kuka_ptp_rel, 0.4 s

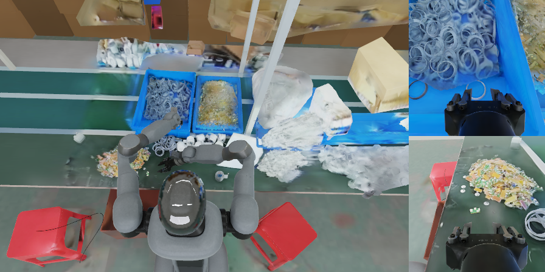R joints 12 84 -92 75 74 -7 -16, 430 230 52, -1 74 -67, 100 -1 -2, 46. L joints -13 -72 77 -46 -125 31 -32, 779 125 90, 54 -2 -84, -5 -100 -1, 42. Camera -185 -48 1427, 54 -2 -84, 1 -100 2

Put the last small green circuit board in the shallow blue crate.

R: PTP_REL {A1 -4.62, A2 1.62, A3 3.86, A4 -3.13, A5 -5.86, A6 -1.34, A7 -1.91}
R: GRIP(46.3)
L: PTP_REL {A1 -3.78, A2 5.95, A3 0.10, A4 -13.35, A5 -2.91, A6 -5.30, A7 -7.06}
L: GRIP(65.6)
